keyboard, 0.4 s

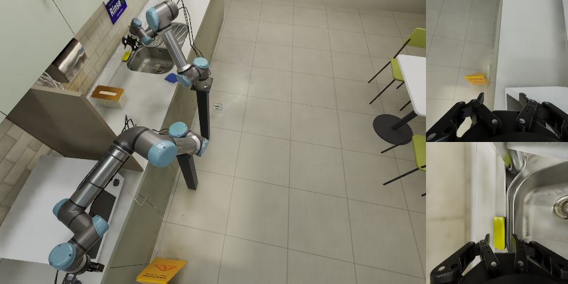R -751 1211 1614, -52 85 10, 83 53 -16, 58. L -556 1085 -45, -17 97 -15, -98 -16 12, 87. Camera 1293, 0 87 49, 100 0 0

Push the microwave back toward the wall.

R> x1 L> d5 f6 w1
